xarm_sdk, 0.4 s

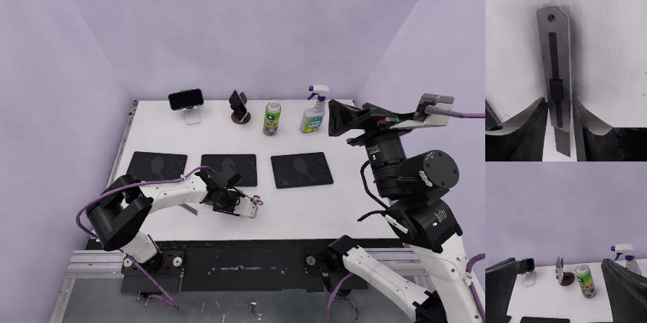R 238 -227 504, 96 13 27, 21 -93 -30, 87. L 192 59 23, 1 -37 -93, -95 28 -13, 24. Camera -112 9 857, 52 -1 -86, -1 -100 0
right.set_servo_cartesian([237.5, -227.2, 504.2, -48.0, -66.3, -122.1])
right.set_gripper_position(850)
left.set_servo_cartesian([191.5, 59.3, 22.5, -172.3, -20.2, -109.2])
left.set_gripper_position(238)

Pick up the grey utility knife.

right.set_servo_cartesian([237.5, -227.2, 504.4, -47.9, -66.3, -122.1])
left.set_servo_cartesian([199.6, 53.3, 25.5, -170.1, -19.9, -108.0])
left.set_gripper_position(0)
